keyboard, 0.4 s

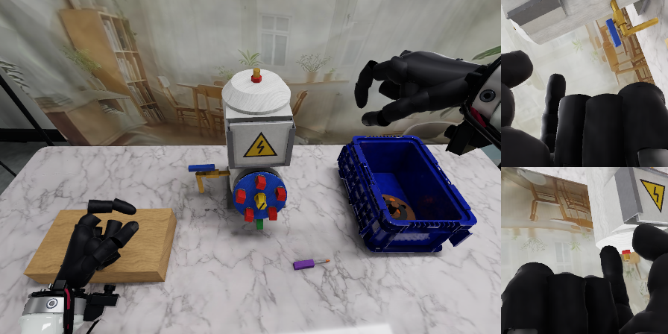R 180 229 337, -71 70 9, -4 9 -99, 21, tips -13 -143 195, -3 -164 188, -30 -138 95, -13 -136 83, 2 -128 80. L -212 392 240, 86 -24 45, -41 19 89, 24, tips -32 151 185, -21 172 180, -29 139 86, -18 136 76, 1 130 70. Camera 624, 0 73 68, 100 0 0

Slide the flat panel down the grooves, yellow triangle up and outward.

esc
